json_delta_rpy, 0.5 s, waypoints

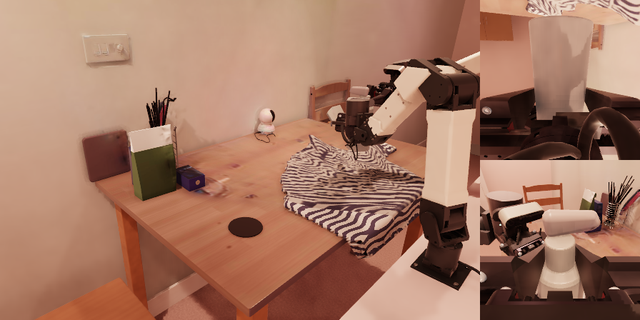R 372 15 277, 32 93 -19, 94 -33 -1, 35. L 375 8 208, 40 -91 -11, 91 40 -1, 67. Camera -137 1023 516, 68 -63 -39, -68 -73 0

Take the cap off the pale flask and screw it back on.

{"right": {"position": {"x": -4.4, "y": 0.7, "z": 3.0}, "rotation": {"roll": -0.1, "pitch": 0.1, "yaw": 23.2}, "grip": 0.00}, "left": {"position": {"x": -6.3, "y": -1.0, "z": -3.3}, "rotation": {"roll": -0.1, "pitch": 0.6, "yaw": -23.4}, "grip": 0.30}}
